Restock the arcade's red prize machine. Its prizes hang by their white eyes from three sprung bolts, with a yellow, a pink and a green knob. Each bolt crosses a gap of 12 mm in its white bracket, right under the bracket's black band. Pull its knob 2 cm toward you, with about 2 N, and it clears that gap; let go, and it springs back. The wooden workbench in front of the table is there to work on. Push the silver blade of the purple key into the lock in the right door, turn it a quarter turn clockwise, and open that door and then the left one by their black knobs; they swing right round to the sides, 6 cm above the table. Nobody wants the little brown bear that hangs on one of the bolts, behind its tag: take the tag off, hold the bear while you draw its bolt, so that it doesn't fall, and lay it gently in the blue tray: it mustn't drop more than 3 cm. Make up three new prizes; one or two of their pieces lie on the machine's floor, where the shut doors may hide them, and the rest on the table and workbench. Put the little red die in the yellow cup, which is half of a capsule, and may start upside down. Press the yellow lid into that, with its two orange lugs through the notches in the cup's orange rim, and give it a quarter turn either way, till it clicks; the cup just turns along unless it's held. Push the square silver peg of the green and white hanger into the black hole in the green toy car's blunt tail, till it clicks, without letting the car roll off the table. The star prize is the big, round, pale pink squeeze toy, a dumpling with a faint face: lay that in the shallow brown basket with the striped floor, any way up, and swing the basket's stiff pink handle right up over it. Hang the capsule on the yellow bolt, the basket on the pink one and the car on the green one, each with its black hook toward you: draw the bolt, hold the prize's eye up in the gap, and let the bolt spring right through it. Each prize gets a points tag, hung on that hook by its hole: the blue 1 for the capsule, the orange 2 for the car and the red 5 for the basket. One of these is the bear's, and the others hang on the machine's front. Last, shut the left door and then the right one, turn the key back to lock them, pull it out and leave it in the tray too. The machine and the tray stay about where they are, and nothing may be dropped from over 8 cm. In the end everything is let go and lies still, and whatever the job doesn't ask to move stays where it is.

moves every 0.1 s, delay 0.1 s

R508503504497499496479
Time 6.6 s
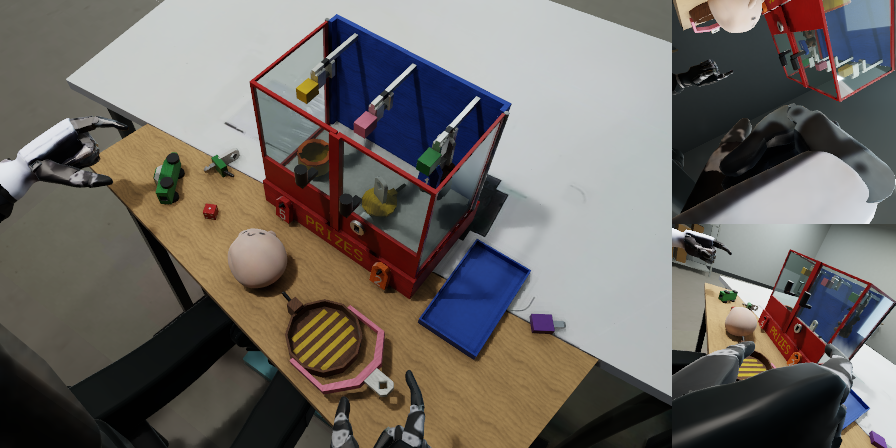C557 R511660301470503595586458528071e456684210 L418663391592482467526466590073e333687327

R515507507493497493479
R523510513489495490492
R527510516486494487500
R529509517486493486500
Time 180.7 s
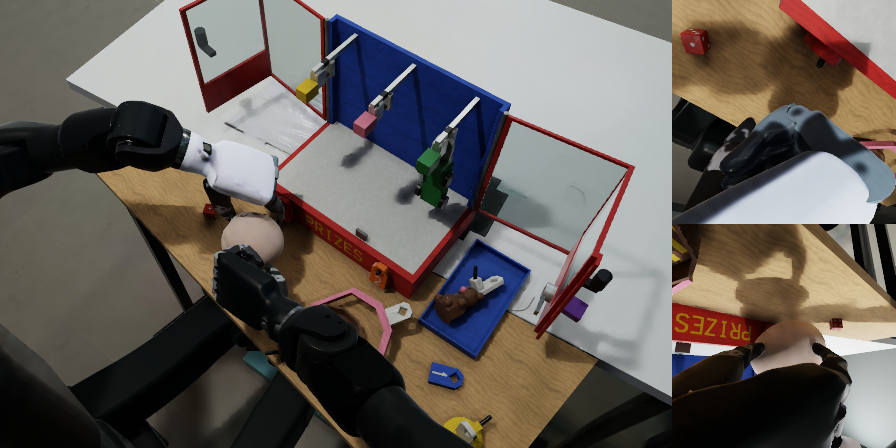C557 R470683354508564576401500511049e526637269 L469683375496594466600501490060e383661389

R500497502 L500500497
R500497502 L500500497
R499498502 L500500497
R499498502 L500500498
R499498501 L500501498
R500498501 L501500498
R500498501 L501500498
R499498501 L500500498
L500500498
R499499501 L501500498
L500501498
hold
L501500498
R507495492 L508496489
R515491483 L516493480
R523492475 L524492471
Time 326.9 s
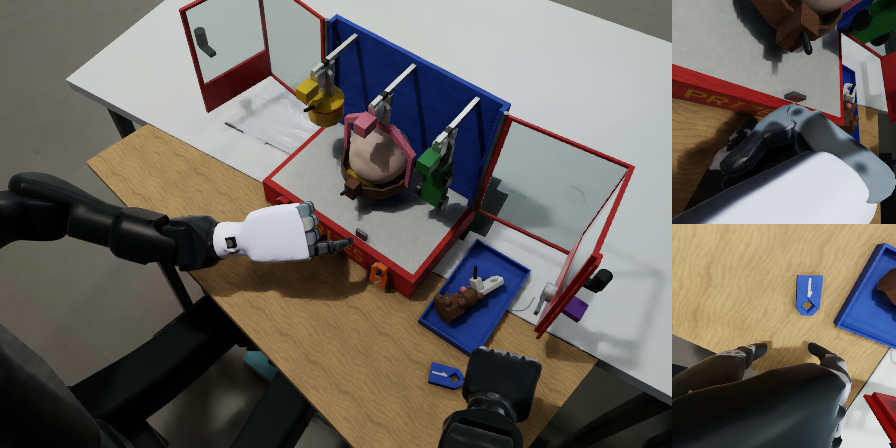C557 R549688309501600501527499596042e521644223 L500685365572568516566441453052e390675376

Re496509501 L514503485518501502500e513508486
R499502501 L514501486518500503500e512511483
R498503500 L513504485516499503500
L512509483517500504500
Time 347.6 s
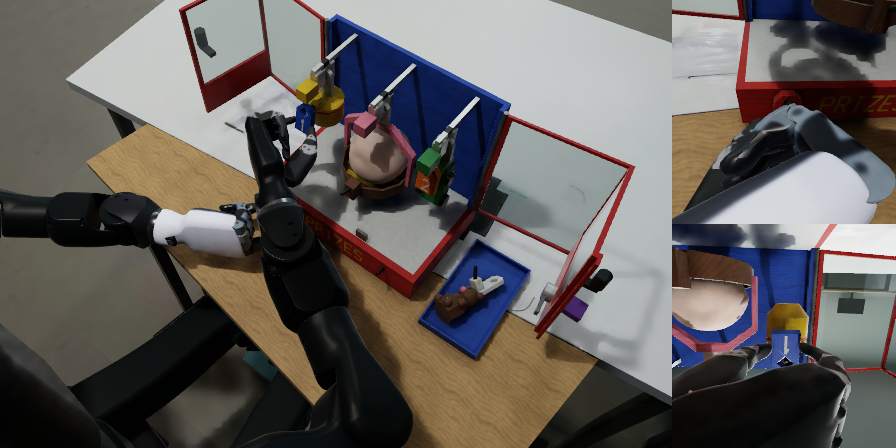C557 R489657400562519576422504562028e507654292 L473693383564549560571494429042e361677374

R503502505
R502504505
R502504505
R501503503
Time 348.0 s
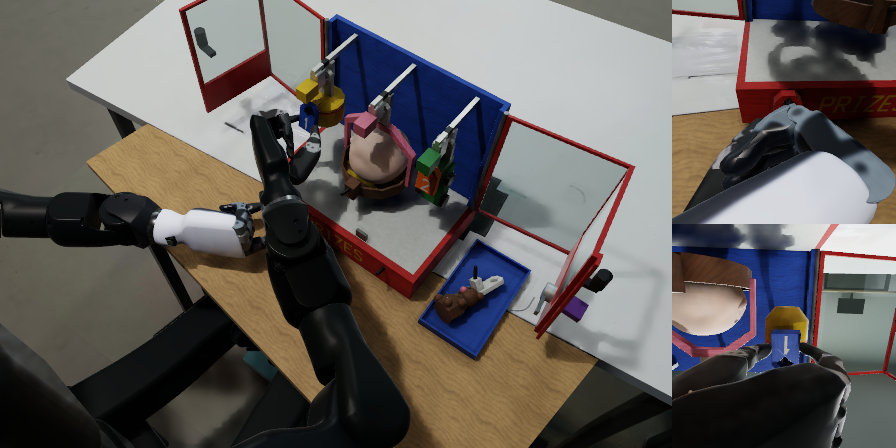C557 R490658402562519576422503562028e506654293 L473693383564549560571494429042e361677374

hold
hold
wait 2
R499500500500500500523
R499500500500500500523
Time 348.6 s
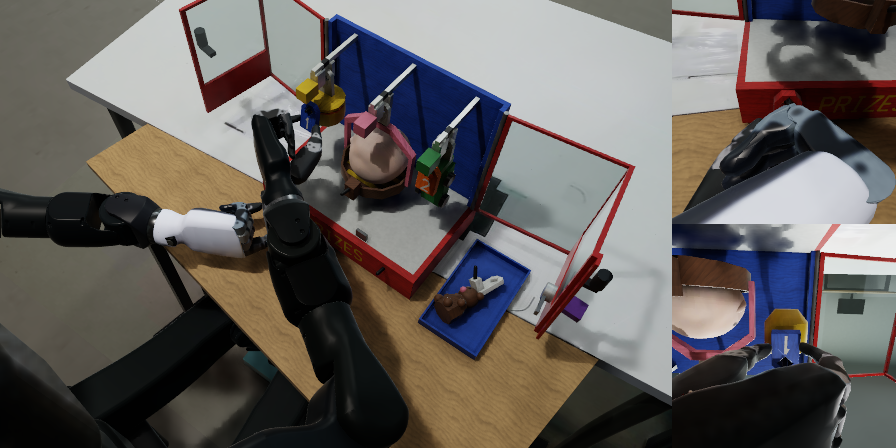C557 R490659402562519576422503562028e506654293 L473693383564549560571494429042e361677374

R500500500500500500513
hold
hold
hold
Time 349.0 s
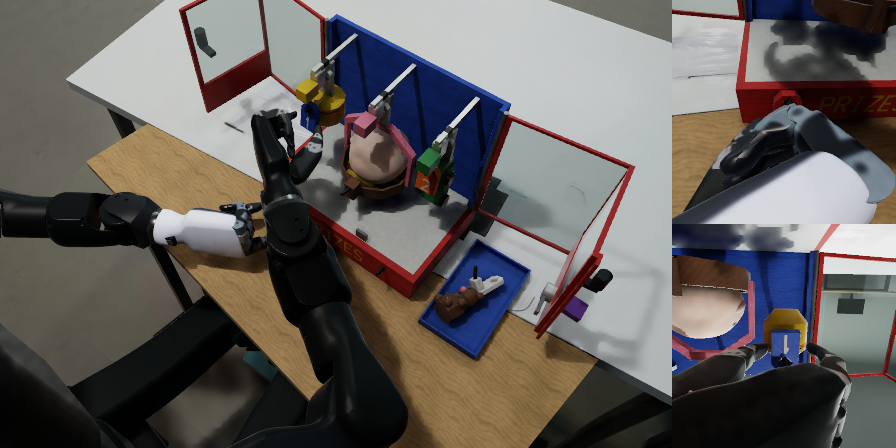C557 R490659402562519576422503562040e506654293 L473693383564549560571494429042e361677374

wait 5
R497499494
R494498488
R485496479
R482496472
R485499479
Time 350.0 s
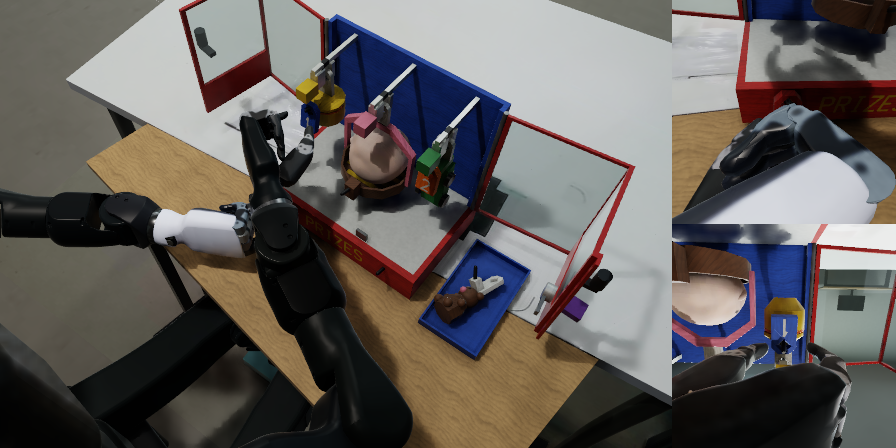C557 R486655398562518577422503562040e507655291 L473693383564549560571494429042e361677374

R499501483501499508500
R511502482503500516500
R519502478504501519500
R522505475503501519500
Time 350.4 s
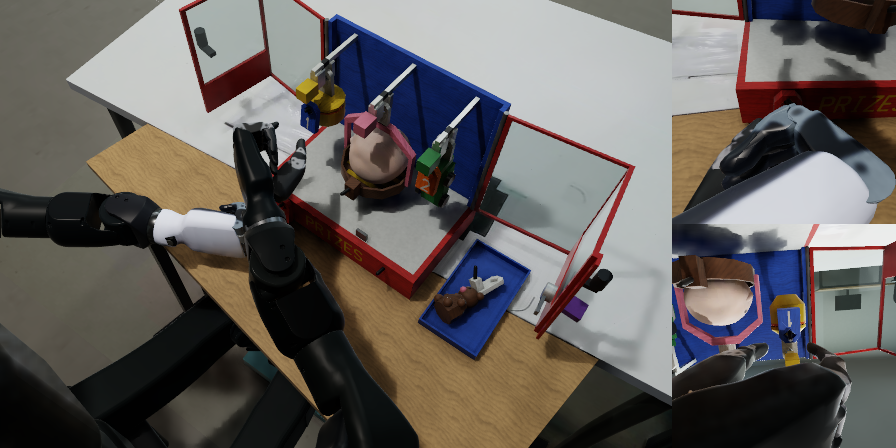C557 R485654391558523578421490561040e508658284 L473693383564549560571494429042e361677374

R524506473503501520500
R526505473503502520500
R528505472503502519500
R529505471503501519500
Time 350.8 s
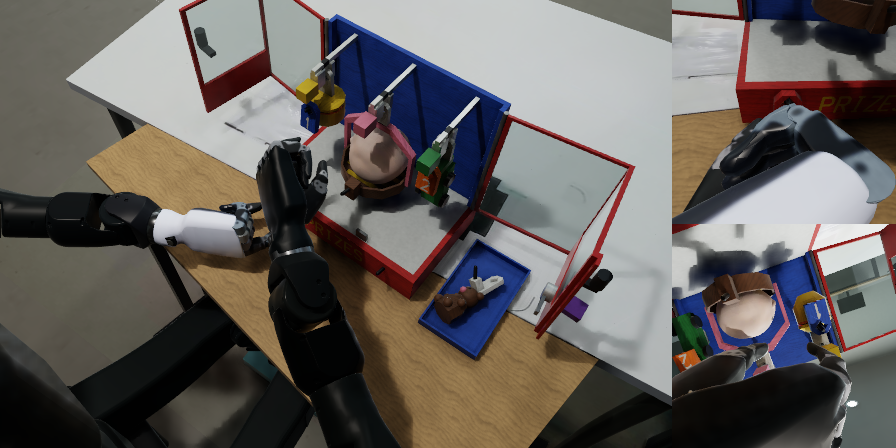C557 R493653382550533580428465559040e510663273 L473693383564549560571494429042e361677374

R530505470503502519500
R531505470504503519500e494516465
R519505480502502511500e492514477
R518508480501501511500
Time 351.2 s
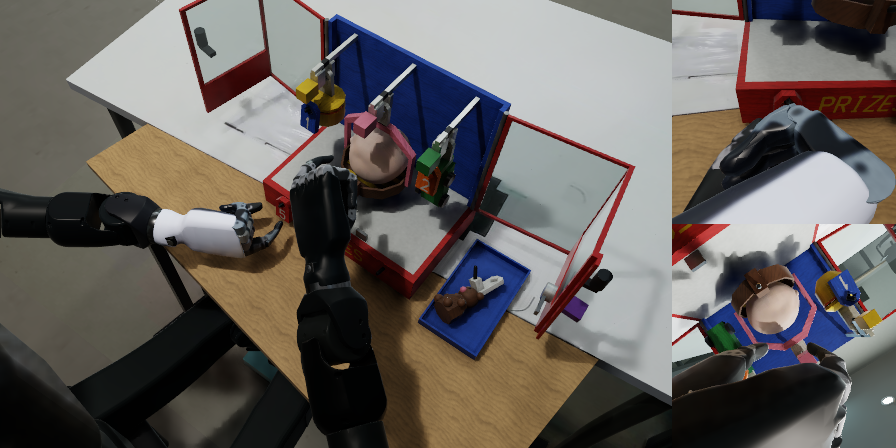C557 R504653372542539582440445557040e510667261 L473693383564549560571494429042e361677374

R521506476503500516500
R519503481502502511500
R521505480502502511500e493509480
R522502476503501516500e491510477 Le500503496
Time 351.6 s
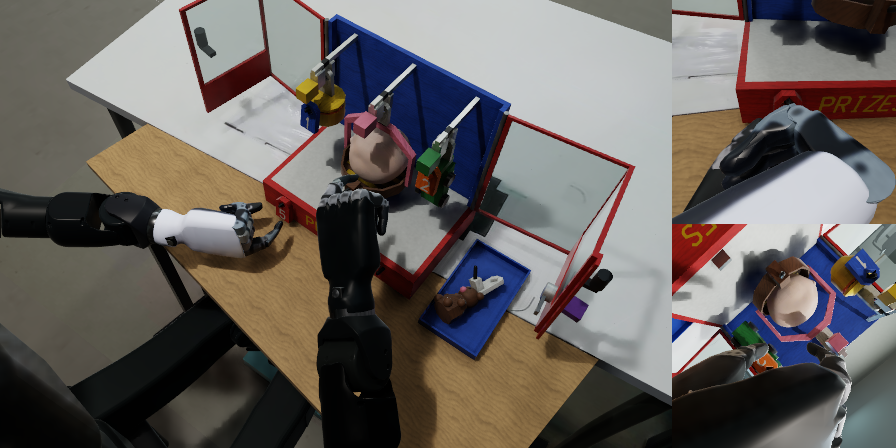C557 R511653364535542584450433555040e508669253 L473693383564549560571494429042e361677374

R517504481502502512500 Le500503496
R517506480502501511500
R520503476504500516500
R519503480502502511500
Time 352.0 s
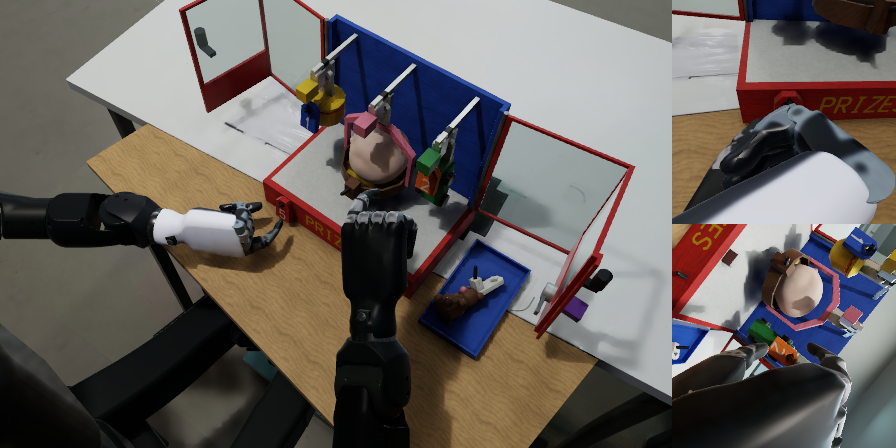C557 R517652357526543586465421550040e506672247 L473692383564549560571494430042e361678374

R520506479501502511500
R522504476503501516500
R518504481502501510500
R519505479502502510500
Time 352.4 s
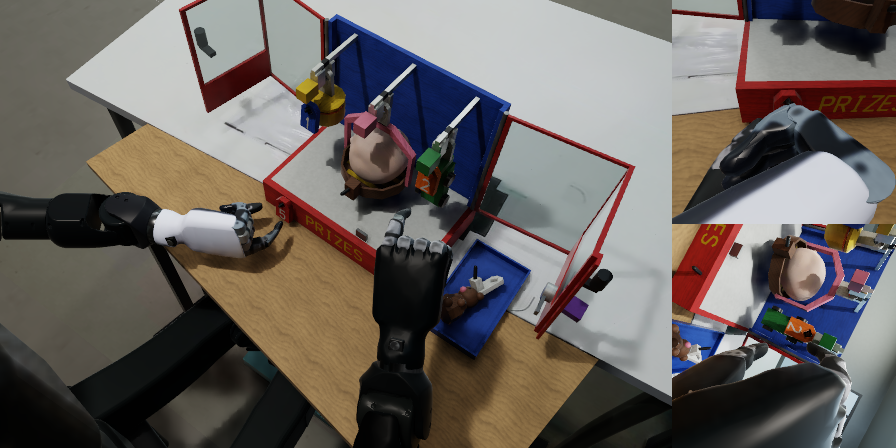C557 R525652349520543588480414547040e505672240 L473693383564549559571494429042e361678373

R522503475504501516500
R518504480502501511500
R519505480501502510500
R522503476504501515500
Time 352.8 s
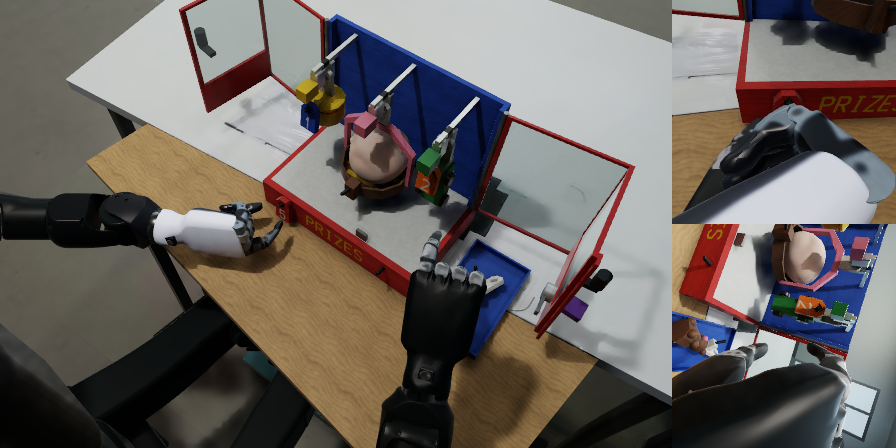C557 R533653341513542590495410542040e505672234 L473693383564549559571494429042e361678373

R518503481503502511500
R519505480502502511500
R522503476504501516500
R518503481502502511500
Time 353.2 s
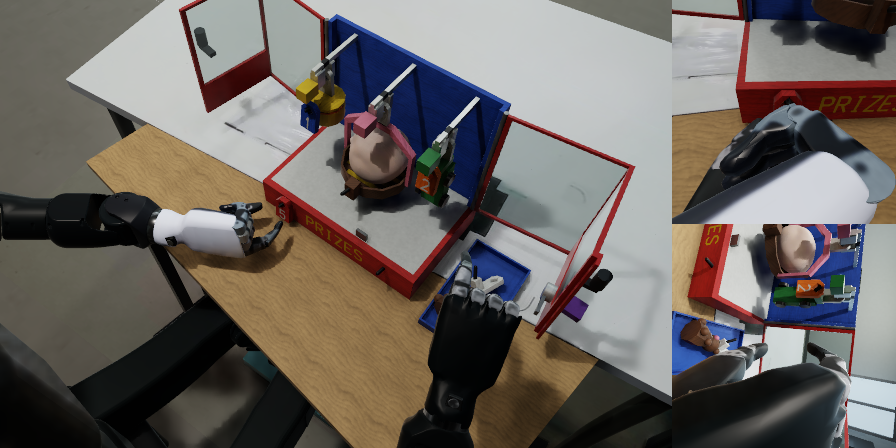C557 R540653334506538592513408537040e504671230 L473693383564549560571494429042e361678373

R519504481502502510500
R523502478504501516500
R518503483502502511500
R519504483502502510500
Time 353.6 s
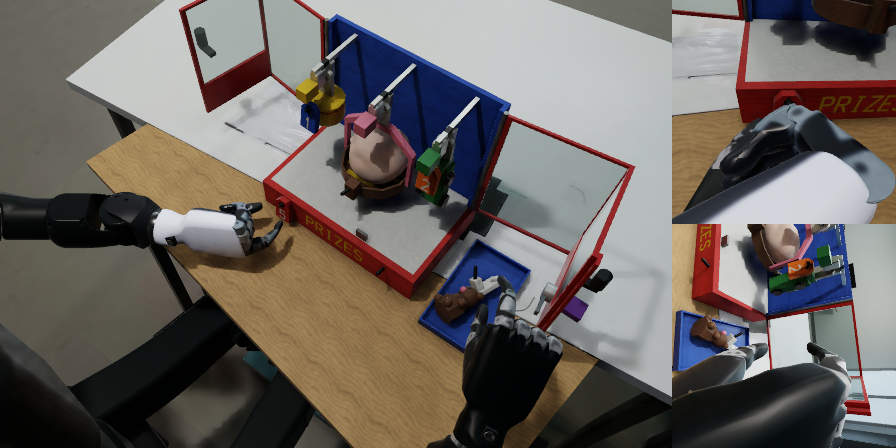C557 R548652326502533594530410531040e503670225 L473693383564549560571494429042e361678373

R523503480505501516500
R530504478505502518500
R531504480504502517500e507490492
R532503485505501518500e510489498 L506505505
